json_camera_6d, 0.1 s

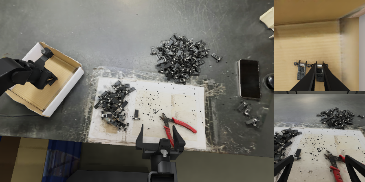R 71 124 504, 3 -78 63, 100 3 -1, 99. L -345 -55 625, 19 3 98, 81 56 -18, 14. Camera 600, -1 -29 -96
{"right": {"position": [0.071, 0.124, 0.504], "rotation": [0.014, -0.627, -0.779, 1.000, 0.030, -0.006], "gripper": 0.099}, "left": {"position": [-0.345, -0.055, 0.625], "rotation": [0.557, -0.826, -0.081, 0.808, 0.562, -0.178], "gripper": 0.014}}

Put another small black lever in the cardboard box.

{"right": {"position": [0.071, 0.124, 0.504], "rotation": [0.014, -0.627, -0.779, 1.000, 0.030, -0.006], "gripper": 0.099}, "left": {"position": [-0.342, -0.062, 0.620], "rotation": [0.563, -0.822, -0.089, 0.803, 0.569, -0.175], "gripper": 0.000}}
